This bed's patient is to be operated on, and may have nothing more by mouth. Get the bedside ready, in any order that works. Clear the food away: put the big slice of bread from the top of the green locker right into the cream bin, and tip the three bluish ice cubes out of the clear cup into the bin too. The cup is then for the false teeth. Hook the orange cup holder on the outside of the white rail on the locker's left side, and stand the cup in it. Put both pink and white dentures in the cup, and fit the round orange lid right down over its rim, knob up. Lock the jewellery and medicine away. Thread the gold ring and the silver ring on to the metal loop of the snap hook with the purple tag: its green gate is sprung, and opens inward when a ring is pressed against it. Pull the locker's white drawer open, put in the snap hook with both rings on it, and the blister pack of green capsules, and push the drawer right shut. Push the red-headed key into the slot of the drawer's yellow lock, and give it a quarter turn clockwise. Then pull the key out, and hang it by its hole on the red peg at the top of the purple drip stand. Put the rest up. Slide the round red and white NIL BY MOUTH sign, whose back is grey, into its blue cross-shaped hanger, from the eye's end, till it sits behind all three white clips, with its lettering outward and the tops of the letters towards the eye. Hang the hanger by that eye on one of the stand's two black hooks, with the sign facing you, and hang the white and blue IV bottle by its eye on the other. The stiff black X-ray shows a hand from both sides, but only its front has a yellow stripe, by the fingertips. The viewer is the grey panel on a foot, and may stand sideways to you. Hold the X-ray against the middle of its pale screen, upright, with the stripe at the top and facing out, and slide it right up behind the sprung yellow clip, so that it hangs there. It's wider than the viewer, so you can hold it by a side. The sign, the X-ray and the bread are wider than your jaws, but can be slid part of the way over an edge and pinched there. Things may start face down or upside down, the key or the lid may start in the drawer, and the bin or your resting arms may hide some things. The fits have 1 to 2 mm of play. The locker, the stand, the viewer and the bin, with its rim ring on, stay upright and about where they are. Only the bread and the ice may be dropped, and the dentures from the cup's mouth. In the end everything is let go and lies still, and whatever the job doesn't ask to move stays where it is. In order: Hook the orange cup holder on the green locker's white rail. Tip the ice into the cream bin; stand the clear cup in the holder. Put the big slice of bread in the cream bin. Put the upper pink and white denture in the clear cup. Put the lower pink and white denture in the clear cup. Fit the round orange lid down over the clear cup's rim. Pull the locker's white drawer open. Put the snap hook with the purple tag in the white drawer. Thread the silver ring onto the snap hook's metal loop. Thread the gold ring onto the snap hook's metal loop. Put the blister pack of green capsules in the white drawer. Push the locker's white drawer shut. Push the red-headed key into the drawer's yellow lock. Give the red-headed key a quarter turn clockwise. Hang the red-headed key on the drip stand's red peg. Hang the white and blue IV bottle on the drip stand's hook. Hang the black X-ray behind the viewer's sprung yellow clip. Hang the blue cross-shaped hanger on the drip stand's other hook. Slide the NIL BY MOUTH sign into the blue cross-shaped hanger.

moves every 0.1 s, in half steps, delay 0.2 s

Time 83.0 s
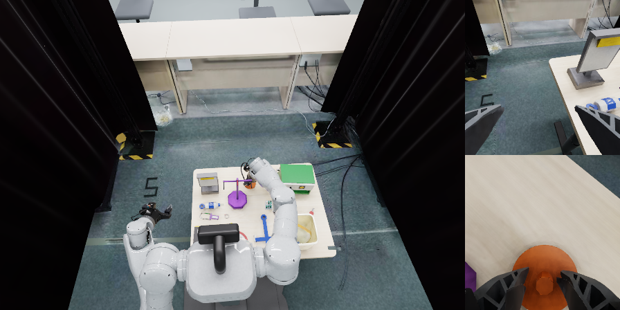C556 R523851429482597519573500568036e552750352 L406800372514561578598500482079e424782250

hold
R502500501500498500464
R502500501500498500464
R502500501500500500479
R500500500500500500485
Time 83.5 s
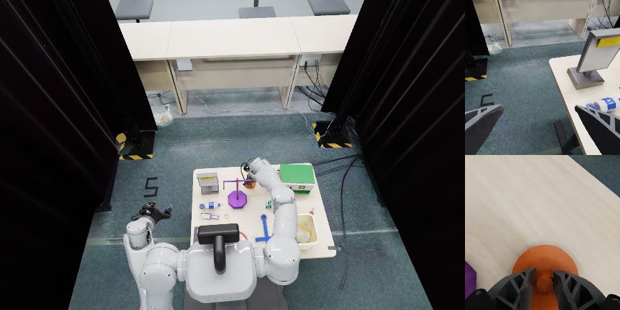C556 R523851429482597518573501568018e552750352 L406800372514561578598500482079e424782250

R500500500500500500485
R500500500500500500485
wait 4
R500474500
R500448500
R509406506503500499490
R516380504
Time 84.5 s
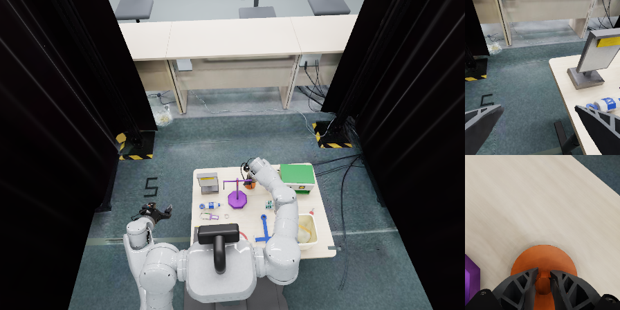C556 R523847428483597518573501569016e557747351 L406800372514561578598500482079e424782250

R523370503503500497490
R528372500502500494490
R538392498502500494490
R547410495503500493490
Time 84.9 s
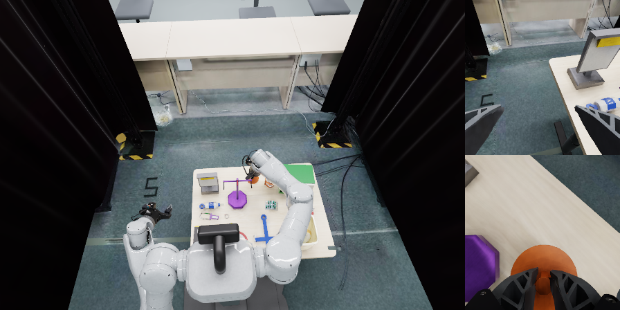C556 R528824427487598517573498568016e570736350 L406800372514561578598500482079e424782250

R568440486501500487490
R586454484501500481490
R594472479499502480490e531438482
R594480479500502478490
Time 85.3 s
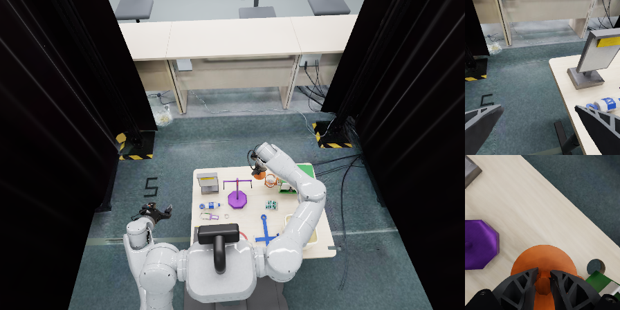C556 R540812424494598517573492568016e578724348 L406800372514561578598500482079e424782250

R572486486501500486490
R546492488501500492490
R522494494
R507496498e497486501
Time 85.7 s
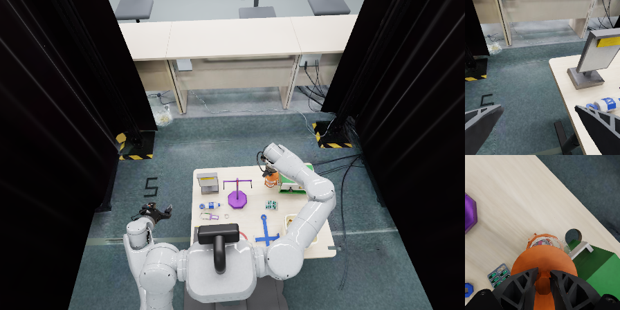C556 R554810420505598517572485568016e583717345 L406800372514561578598500482079e424782250

R502496501e495486502
R503494503
R499496504
R497498501
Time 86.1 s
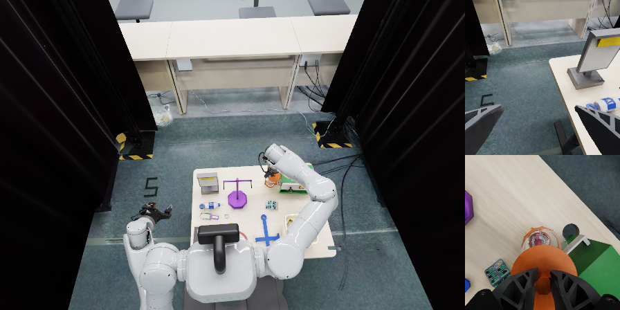C556 R556809420505598517572484568016e583716345 L406800372514561578598500482079e424782250

R499498502
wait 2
R485510516
R470522531
R472534521
R487538510e469506520
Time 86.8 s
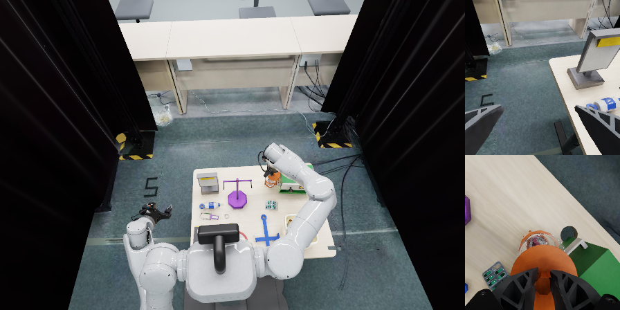C556 R553811423506598518572484568016e581716346 L406800372514561578598500482079e424782250

R504524501e483492510
R519504501
R521494502
R519496501
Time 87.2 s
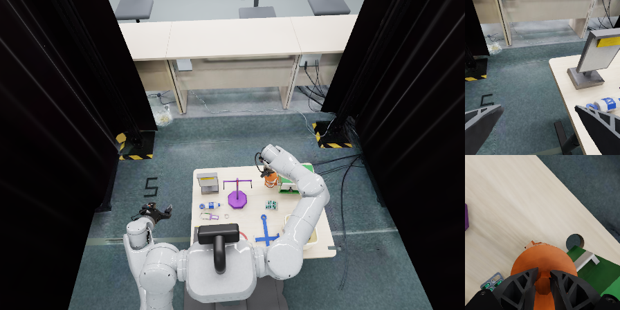C556 R552816424505598517571484568016e576717349 L406800372514561578598500482079e424782250

R514500501500500511490e509486495
R513506501501500524490e517490490
R519506501502502527490
R515508500500504526490
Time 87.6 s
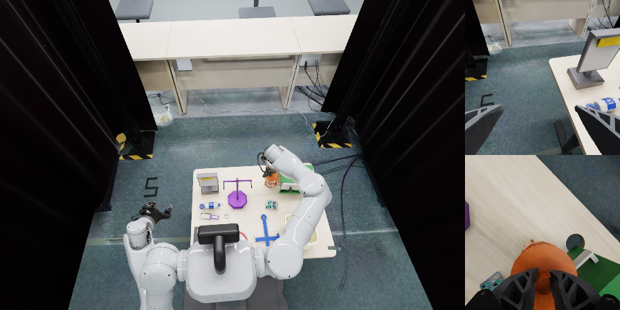C556 R553817424496598518572491569016e578716348 L406800372514561578598500482079e424782250

R504508500501502513490
R496508499
R496506499
R499504497
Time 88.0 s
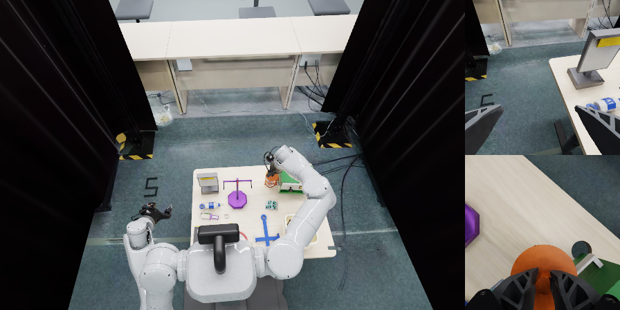C556 R554817425485597519573498568016e581716346 L406800372514561578598500482079e424782250

R501504498
R501504498
R501502496
R501502496
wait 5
R501502498498502499517
R501502498498502499517
R500502500500500500513
R497498503
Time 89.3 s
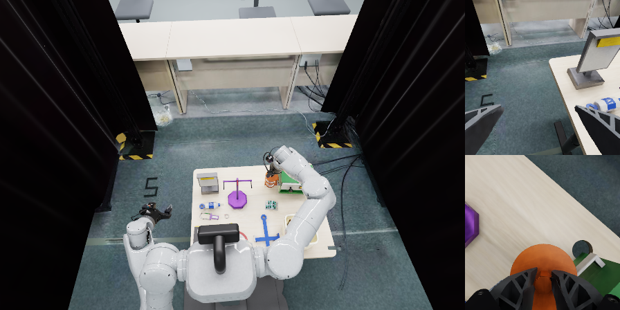C556 R554818424485597518574498568024e581717346 L406800372514561578598500482079e424782250

R497498503
R497498503
R497498503
R497498503
R499498504
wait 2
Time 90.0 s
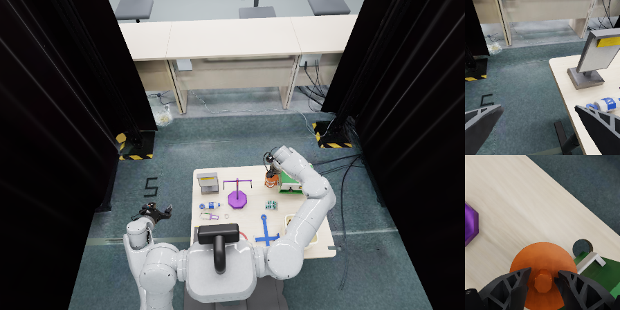C556 R554818424485597518574498568031e581717346 L406800372514561578598500482079e424782250

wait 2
R501476496500500500509
R506452491500500500509
R509442495499506491505
R508446497496512483500
R496456500490520470500
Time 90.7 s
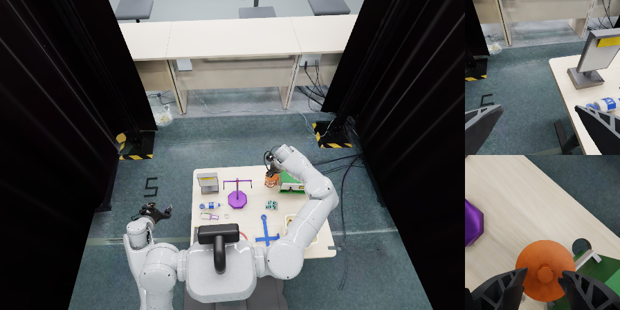C556 R555813423487598518574498567039e581714346 L406800372514561578598500482079e424782250

R490464504486528458500
R487476499492530465500
R517478496500530463500
R537488476507532477500e463448500
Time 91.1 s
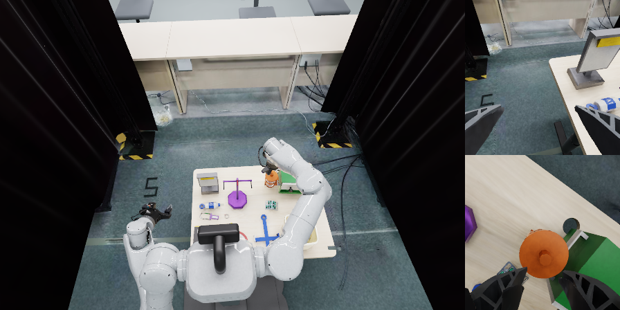C556 R553805422513599509585484551040e572706350 L406800372514561578598500482079e424782250

R543496463515532489500
R562510441525536501500
R570522427533540513500
R572532421532536523500
